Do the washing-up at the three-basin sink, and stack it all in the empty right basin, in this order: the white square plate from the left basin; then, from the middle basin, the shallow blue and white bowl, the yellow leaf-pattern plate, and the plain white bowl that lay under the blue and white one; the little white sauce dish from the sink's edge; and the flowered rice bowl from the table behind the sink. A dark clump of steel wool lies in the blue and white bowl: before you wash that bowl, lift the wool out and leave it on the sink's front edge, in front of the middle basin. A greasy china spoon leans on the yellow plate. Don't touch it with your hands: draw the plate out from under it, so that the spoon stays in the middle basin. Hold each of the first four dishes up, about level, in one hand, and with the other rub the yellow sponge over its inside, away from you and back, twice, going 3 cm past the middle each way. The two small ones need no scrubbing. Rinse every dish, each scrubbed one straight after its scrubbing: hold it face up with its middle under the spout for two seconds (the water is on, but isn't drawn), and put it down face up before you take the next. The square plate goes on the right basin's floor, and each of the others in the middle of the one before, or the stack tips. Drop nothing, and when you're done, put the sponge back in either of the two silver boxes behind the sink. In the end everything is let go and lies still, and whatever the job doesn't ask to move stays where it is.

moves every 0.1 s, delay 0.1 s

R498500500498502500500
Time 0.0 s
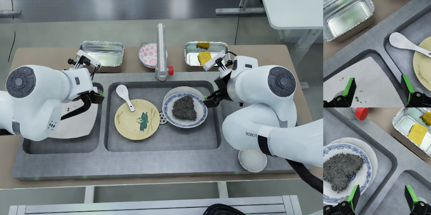C562 R548696369477585547575485564081e603586250 L440697369518586548588508453080e397586245

R496501499497504500500
R490501499493507499500
R488502499491510499500
R485501499488512499500
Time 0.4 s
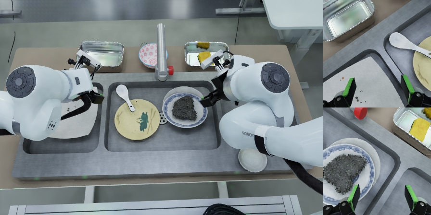C562 R546697368480588542580489559081e601586251 L440697369518586548588508453080e397586245

R485501499488513499500
R484502498488514499500
R483502499488514499500
R484503499488513499500
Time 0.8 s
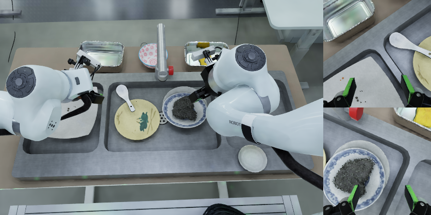C562 R539698366488595529590498544081e597586255 L440697369518586548588508453080e397586245

R484501499488513499500
R484501499488513499500
R483501498487513499500
R484502498488512500500
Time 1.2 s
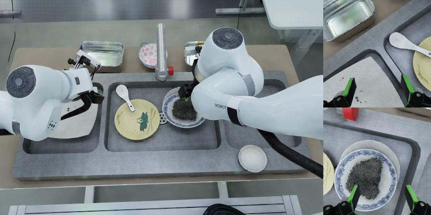C562 R533699365494599514597502526081e594587264 L440697369518586548588508453080e397586245

R486501499490511500500
R490500499493508499500
R491500498494506499500
R492500499494506500500
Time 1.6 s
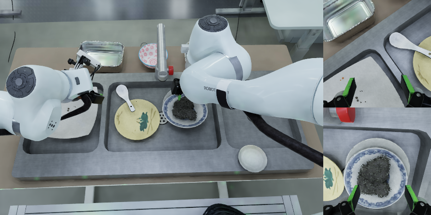C562 R528700364496600501599504511081e591589272 L440697369518586548588508453080e397586245

R492501499494506500500
R493500500495506500500
R493500499496505500500
R494500499496504500500
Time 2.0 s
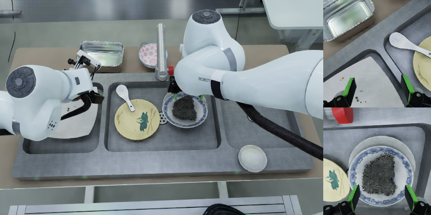C562 R525701364496600494600504503081e590590276 L440697369518586548588508453080e397586245

R496499499497503500500
R498499501
hold
hold
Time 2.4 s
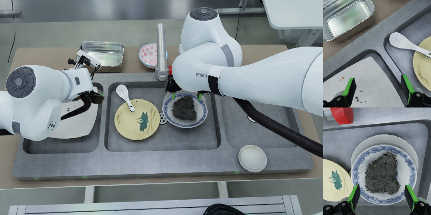C562 R523701363496600491600504499081e589591278 L440697369518586548588508453080e397586245

hold
R500505500
R500511500500502500500
R499522500501504500500
R498528501501505500500
R498526500501504500500
R498521501
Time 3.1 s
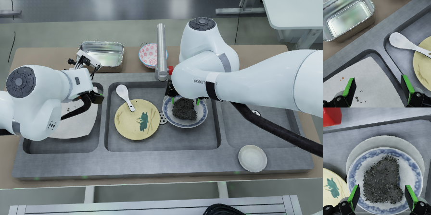C562 R523709363495600491600504494081e588592281 L440697369518586548588508453080e397586245

R499516500
R499515499
R500511500501500500460
R500507501501500500460
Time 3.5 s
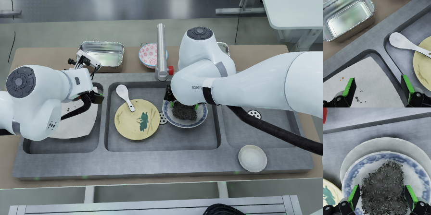C562 R523716363495600492600504493080e587593284 L440697369518586548588508453080e397586245

R500503501500500500460
R500502500500500499460
R500502500500500499460
R500502500500500500460
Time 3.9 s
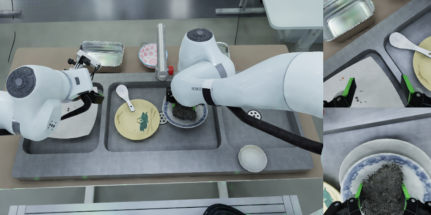C562 R523717363495600492600504493064e587593284 L440697369518586548588508453080e397586245

R500497500500500500460
R500493500
R501482499
R501474498500501500490
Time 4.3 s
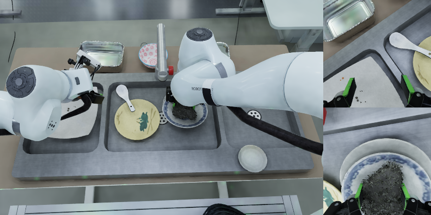C562 R523715363496600492600504493064e587593283 L440697369518586548588508453080e397586245

R501473492500506500490
R502478487500511499490
R503485480501515498490
R503486476502518498490
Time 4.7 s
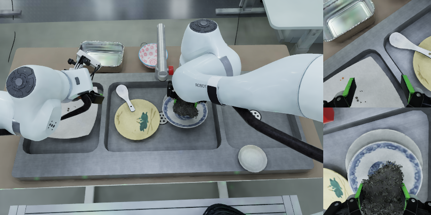C562 R523705360496600493598503481064e590590276 L440697369518586548588508453080e397586245

R503487474502519499490
R503488475502519499490
R503492476502518498490
R503495475502519498490
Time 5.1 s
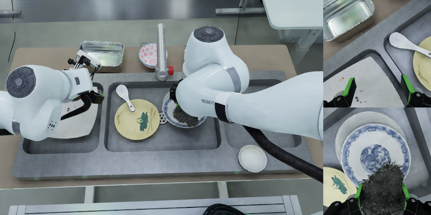C562 R525700349497600497589501454064e593587264 L440697369518586548588508453080e397586245

R502498473502519499490
R503499473502519499490
R502501472502519498490
R501501472502519498490
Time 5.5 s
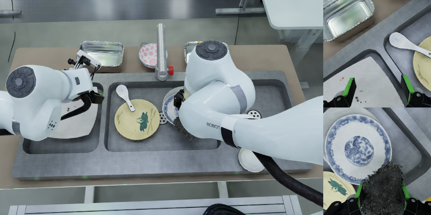C562 R526699338499600499572501431064e595586253 L440697369518586548588508453080e397586245

R501501473502519499490
R503500473502519499490
R503500473502519498490
R502501472502519498490
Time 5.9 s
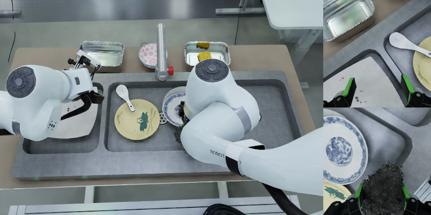C562 R527699327501600502550501413064e598586242 L440697369518586548588508453080e397586245

R501502474502518498490
R502503478502515499490
R502503484501511499490
R501505489501509499490
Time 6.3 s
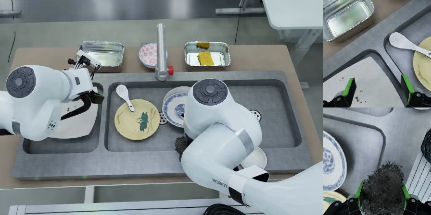C562 R528700317504600504528502404064e599588233 L440697369518586548588508453080e397586245

R500506492501509499490
R500507493501508500490
R501506495501506500490
R501505496501505500490
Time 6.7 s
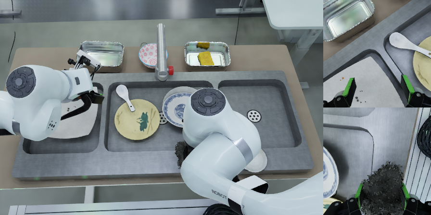C562 R528702314506600504516503401064e599589231 L440697369518586548588508453080e397586245

R500505496501505499490
R500505496501505500490
R500505497501504500490
R500503499
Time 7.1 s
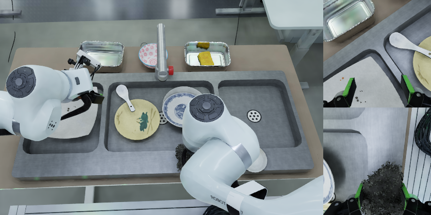C562 R529704312507600504509503400064e599589230 L440697369518586548588508453080e397586245

hold
hold
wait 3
R500503500
R500506500
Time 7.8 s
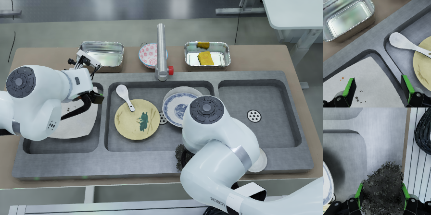C562 R529705312507600504508504400064e599589230 L440697369518586548588508453080e397586245

R500511500
R499515501
R499513501500500500517
R499509501500500500517
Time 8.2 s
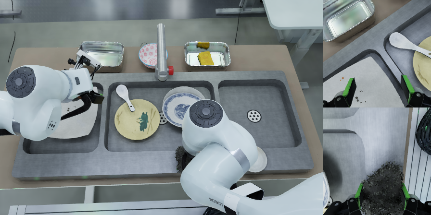C562 R529709312506600504508504400064e598589231 L440697369518586548588508453080e397586245

R500503500500500499517
R500502500500500499512
R500501500500500500505
hold
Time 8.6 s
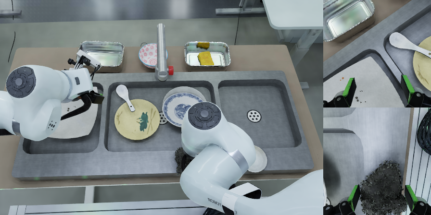C562 R529711312507600505508504400081e597588232 L440697369518586548588508453080e397586245

R500494501
R500489500
R500476500
R500469499
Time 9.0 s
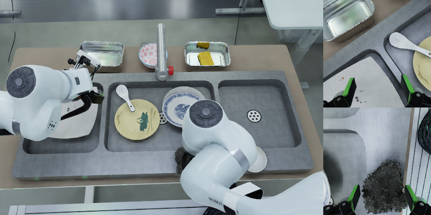C562 R529708312506600505508505400081e598589231 L440697369518586548588508453080e397586245

R502468506499496500500
R505474512499493499500
R508483524499490499500
R510488530499487499500
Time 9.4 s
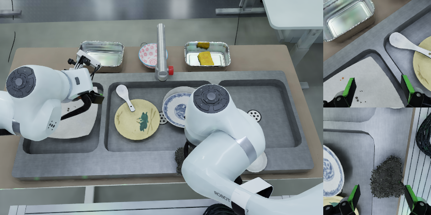C562 R530696316506600506515505401081e600590228 L440697369518586548588508453080e397586245

R510494534499486500500
R509496534499486500500
R507499534499486500500
R507500535499486499500
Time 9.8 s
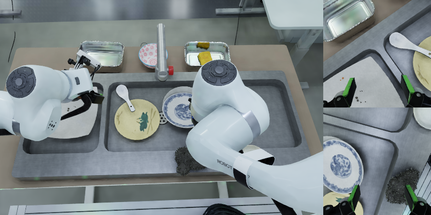C562 R533693329505600506535504406081e598588236 L440697369518586548588508453080e397586245

R508502536499486499500
R508501536500486500500
R508501535500486500500
R508501535500486499500
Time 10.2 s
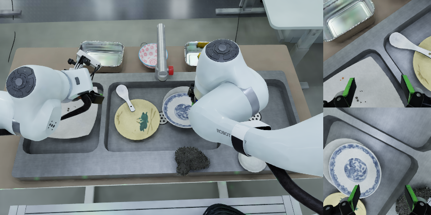C562 R536694344504600506553503416081e596586247 L440697369518586548588508453080e397586245

R507502535499486499500
R507501536499485500500
R508501536499485500500
R508501536499486499500
